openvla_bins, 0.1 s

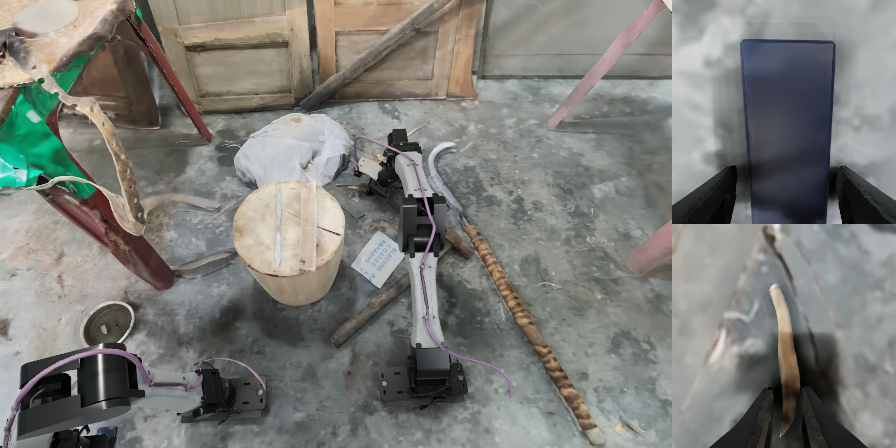R 108 -106 1178, -42 31 86, 38 -80 47, 16. L -515 521 813, 4 68 73, -100 8 -3, 57. Camera 968, -2 -52 -85

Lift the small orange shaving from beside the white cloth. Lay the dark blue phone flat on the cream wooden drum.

128 128 128 128 128 128 0 128 128 128 129 129 128 40
